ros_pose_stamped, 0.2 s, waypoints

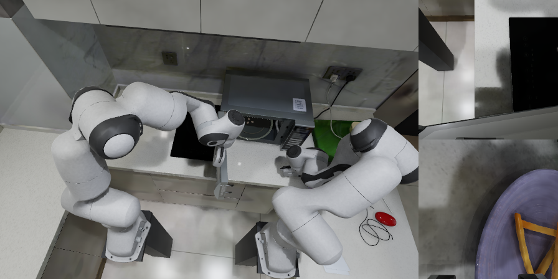R 358 -527 50, 0 -49 -87, 1 -87 49, 39. L 333 -32 287, 3 21 -98, 100 -6 2, 0. Camera -175 -22 1225, 52 3 -86, 9 -100 2
right_pose: {position: {x: 0.3578, y: -0.5274, z: 0.0504}, orientation: {x: 0.968, y: 0.005, z: -0.001, w: 0.253}}
right_gripper: {position: 0.0391}
left_pose: {position: {x: 0.3332, y: -0.0325, z: 0.2874}, orientation: {x: -0.723, y: -0.683, z: -0.081, w: 0.066}}
left_gripper: {position: 0.0000}

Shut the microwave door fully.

right_pose: {position: {x: 0.3569, y: -0.5175, z: 0.1304}, orientation: {x: 0.967, y: 0.005, z: -0.001, w: 0.256}}
right_gripper: {position: 0.0690}
left_pose: {position: {x: 0.3383, y: -0.0923, z: 0.2874}, orientation: {x: -0.723, y: -0.684, z: -0.076, w: 0.068}}
